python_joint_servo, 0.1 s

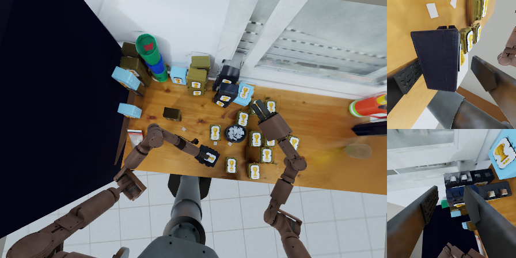R joints -75 84 101 -78 82 57 16, 655 -194 229, 71 69 -12, -17 0 -99, 42. L joints -105 -103 118 -88 -46 90 -22, 350 -4 82, -21 -77 -61, -16 -59 79, 81. Camera 416 57 946, 7 2 -100, 24 -97 -1
right.servo_j([-1.307, 1.459, 1.761, -1.358, 1.433, 0.994, 0.278])
right.gripper.move(0.042)
left.servo_j([-1.830, -1.801, 2.062, -1.543, -0.801, 1.571, -0.390])
left.gripper.move(0.081)

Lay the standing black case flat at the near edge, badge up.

left.servo_j([-1.840, -1.724, 2.071, -1.507, -0.893, 1.514, -0.347])
left.gripper.move(0.082)
